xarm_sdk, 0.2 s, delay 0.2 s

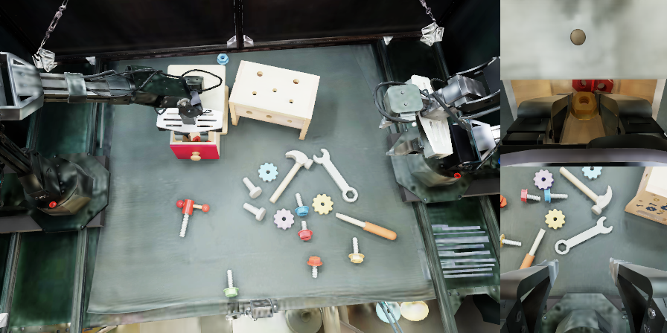R -1 -277 232, -1 41 -91, 100 0 0, 53. L 104 137 55, 0 1 -100, -9 -100 -1, 24. Camera -244 20 825, 33 -2 -94, -8 -100 0
right.set_servo_cartesian([-0.8, -276.9, 232.3, -179.8, -24.5, 90.2])
right.set_gripper_position(710)
left.set_servo_cartesian([103.9, 137.0, 55.5, -179.2, 0.0, -5.2])
left.set_gripper_position(327)

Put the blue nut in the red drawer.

right.set_servo_cartesian([-0.7, -276.8, 232.6, -179.8, -24.5, 90.2])
right.set_gripper_position(727)
left.set_servo_cartesian([106.9, 136.3, 52.5, -179.7, 0.5, -4.6])
left.set_gripper_position(528)
